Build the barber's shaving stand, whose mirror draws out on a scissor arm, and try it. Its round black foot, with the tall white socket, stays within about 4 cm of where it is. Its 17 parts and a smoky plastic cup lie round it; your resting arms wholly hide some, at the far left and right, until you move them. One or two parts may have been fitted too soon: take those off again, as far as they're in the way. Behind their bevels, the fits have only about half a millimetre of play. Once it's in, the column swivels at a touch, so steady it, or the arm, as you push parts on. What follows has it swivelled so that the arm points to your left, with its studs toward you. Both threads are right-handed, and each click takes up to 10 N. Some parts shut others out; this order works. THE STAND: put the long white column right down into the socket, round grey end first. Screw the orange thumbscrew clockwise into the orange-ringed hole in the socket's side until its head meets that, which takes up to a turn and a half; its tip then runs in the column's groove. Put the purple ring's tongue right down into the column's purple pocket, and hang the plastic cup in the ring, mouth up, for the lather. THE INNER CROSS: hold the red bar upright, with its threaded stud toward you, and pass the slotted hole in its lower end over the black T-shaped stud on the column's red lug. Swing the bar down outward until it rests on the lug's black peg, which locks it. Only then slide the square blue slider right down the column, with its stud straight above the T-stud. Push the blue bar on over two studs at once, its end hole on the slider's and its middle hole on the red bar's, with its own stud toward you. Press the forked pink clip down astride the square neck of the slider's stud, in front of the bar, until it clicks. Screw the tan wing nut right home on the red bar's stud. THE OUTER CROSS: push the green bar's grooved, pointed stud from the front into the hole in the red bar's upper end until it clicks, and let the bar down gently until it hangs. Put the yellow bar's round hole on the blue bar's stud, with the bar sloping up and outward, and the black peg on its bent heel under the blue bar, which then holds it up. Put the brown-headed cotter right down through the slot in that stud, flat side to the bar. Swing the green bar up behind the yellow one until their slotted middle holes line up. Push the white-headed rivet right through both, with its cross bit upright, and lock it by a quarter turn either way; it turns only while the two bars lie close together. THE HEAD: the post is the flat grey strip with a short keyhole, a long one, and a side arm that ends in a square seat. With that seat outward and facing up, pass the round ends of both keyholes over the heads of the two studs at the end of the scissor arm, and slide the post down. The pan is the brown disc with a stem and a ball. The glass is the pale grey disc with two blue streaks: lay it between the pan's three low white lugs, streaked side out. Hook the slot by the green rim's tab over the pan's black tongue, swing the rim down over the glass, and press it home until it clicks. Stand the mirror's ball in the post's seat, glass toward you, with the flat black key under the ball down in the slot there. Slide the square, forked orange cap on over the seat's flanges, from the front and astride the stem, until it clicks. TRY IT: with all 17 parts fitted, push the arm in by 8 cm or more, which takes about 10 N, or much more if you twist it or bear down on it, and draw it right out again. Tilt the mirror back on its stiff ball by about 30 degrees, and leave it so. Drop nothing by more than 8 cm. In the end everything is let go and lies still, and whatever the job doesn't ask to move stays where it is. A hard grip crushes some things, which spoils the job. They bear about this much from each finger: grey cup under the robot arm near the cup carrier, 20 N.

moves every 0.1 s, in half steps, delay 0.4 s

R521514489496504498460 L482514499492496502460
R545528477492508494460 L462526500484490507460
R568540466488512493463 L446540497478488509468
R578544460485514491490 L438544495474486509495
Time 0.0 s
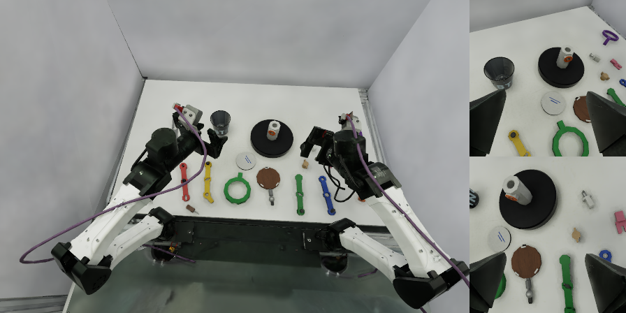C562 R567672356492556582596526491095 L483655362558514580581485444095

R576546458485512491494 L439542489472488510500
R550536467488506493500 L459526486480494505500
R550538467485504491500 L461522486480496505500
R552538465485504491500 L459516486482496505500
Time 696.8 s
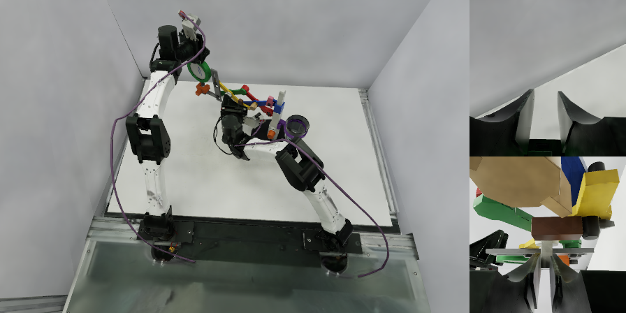C562 R491684421511498599500600502012 L470655457553520582584496447027

L490500493496500496515
L483476489502500494500
L470474470
L461472452502500498500
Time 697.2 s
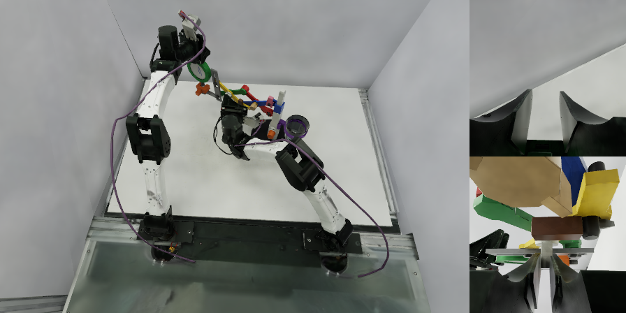C562 R491684421511498599500600502012 L470656457553520582584496447032

L454470434
L446470425
L446472423504504504500
L450474425504506504500
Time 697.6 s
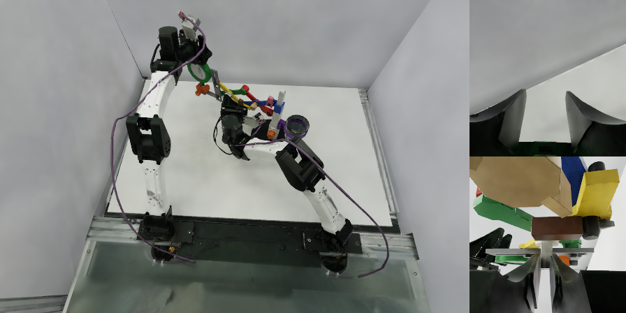C562 R491684421511498599500600502012 L469657457553520583585493448046

L463472440506506504500
L471476450508506506500
L477480453510506505500
L477482455512506505500
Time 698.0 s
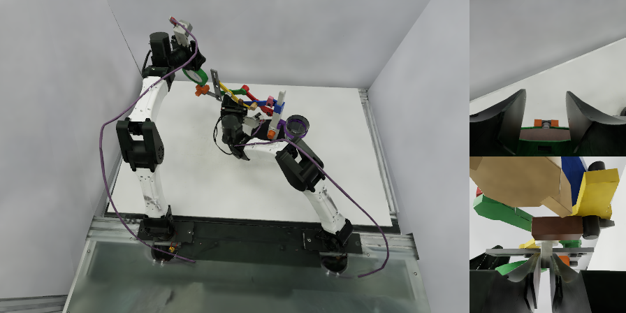C562 R491684421511498599500600502012 L463657448551523583586490450047

L482480461512506505500
L482488467508506504500
L484496471504506504500
L484502471502506504500
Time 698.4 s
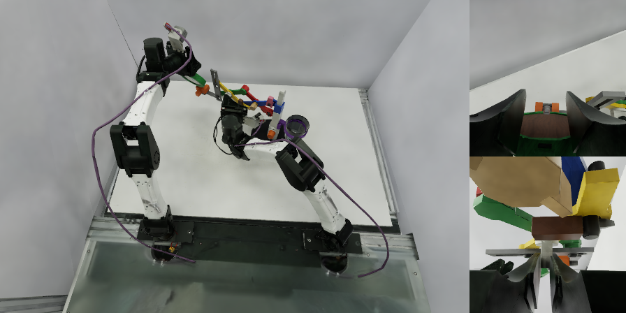C562 R491684421511498599500600502012 L460659444551525582586489450047

L484510471500504504500
L484516471
L484522471498504504500
L484522471496504504500
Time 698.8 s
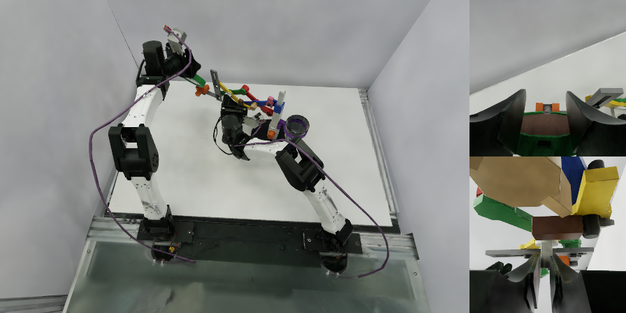C562 R491684421511498599500600502012 L460658442552521583585492448047

L484522473492504504500
L484522473490504505500
L484524473490504505500
L484524473490504505500
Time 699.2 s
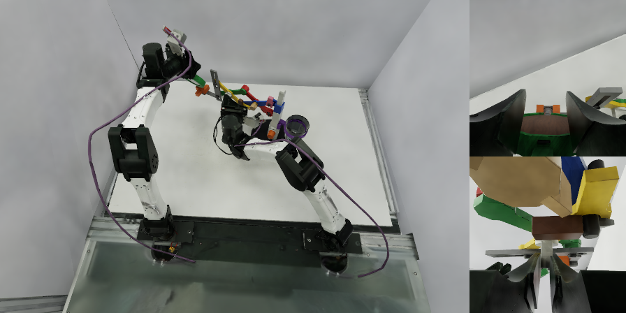C562 R491684421511498599500600502012 L460658442552518584585494448047

L484524473490504505500
L484524473490504505500
L484522473490504505500
R500500500 L491500484494502502500
L496482492498500500500
L498478494
L498462496
L494450498504500500500
L490440497506498500500
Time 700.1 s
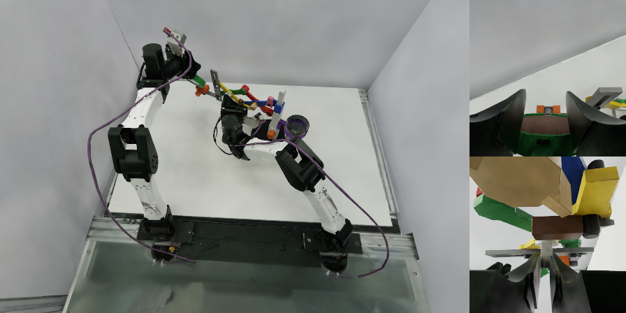C562 R491684421511498599500600502012 L460658442552517584585494448047

L492438496510498499500
L492430494512500501500
L492426496516500501500
L494422496518500501500
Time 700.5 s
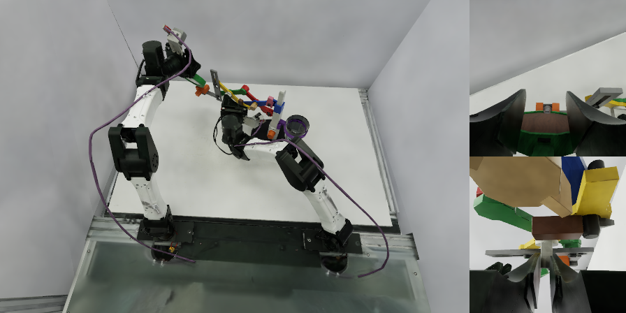C562 R491684421511498599500600502012 L460658442552521583585492449047

L492420494518500501500
L492420494518500501500
L492416496518502501500
L494422496520502501500
